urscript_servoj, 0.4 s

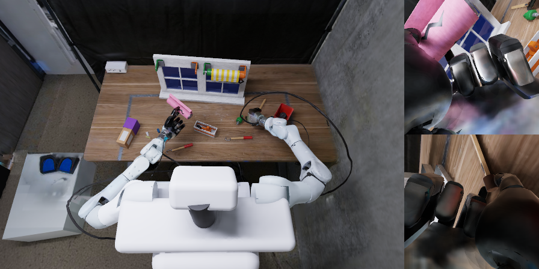R joints -35 -59 -39 -89 -106 24 -10, 618 -305 10, 63 -33 -70, -47 -89 0, 19, tips -20 -147 242, -20 -175 242, -5 -142 145, 20 -138 143, 37 -147 131. L joints 77 52 13 -132 -99 -2 26, 514 137 253, 66 -59 48, 41 -25 -88, 40, tips -45 142 232, -45 194 230, -20 155 132, 0 156 130, 15 166 116. Camera -180 -10 1308, 46 2 -89, 2 -100 -2
servoj([-0.6035, -1.0303, -0.6838, -1.5519, -1.8514, 0.4199, -0.1814]) # right
rq_move(203) # right
set_thumb([-0.020, -0.147, 0.242]) # right
set_index([-0.020, -0.175, 0.242]) # right
set_middle([-0.005, -0.142, 0.145]) # right
set_ring([0.020, -0.138, 0.143]) # right
set_little([0.037, -0.147, 0.131]) # right
servoj([1.3371, 0.9162, 0.2355, -2.3062, -1.7338, -0.0427, 0.4619]) # left
rq_move(147) # left
set_thumb([-0.045, 0.142, 0.232]) # left
set_index([-0.045, 0.194, 0.230]) # left
set_middle([-0.020, 0.155, 0.132]) # left
set_ring([0.000, 0.156, 0.130]) # left
set_little([0.015, 0.166, 0.116]) # left

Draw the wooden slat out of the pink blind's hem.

servoj([-0.6031, -1.0419, -0.6804, -1.5619, -1.8426, 0.4247, -0.1805]) # right
rq_move(159) # right
set_thumb([-0.023, -0.140, 0.244]) # right
set_index([-0.022, -0.182, 0.245]) # right
set_ring([0.021, -0.138, 0.143]) # right
rq_move(214) # left
set_thumb([-0.044, 0.142, 0.232]) # left
